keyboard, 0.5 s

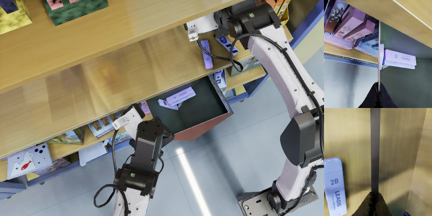R 129 838 473, -22 80 56, -31 -60 74, 5. L -12 924 197, 16 69 71, 69 -59 42, 2. Camera 1470, 0 97 25, 100 0 0

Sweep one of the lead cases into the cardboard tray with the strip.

R> a2 f3 w5 k1 x5 L> x2
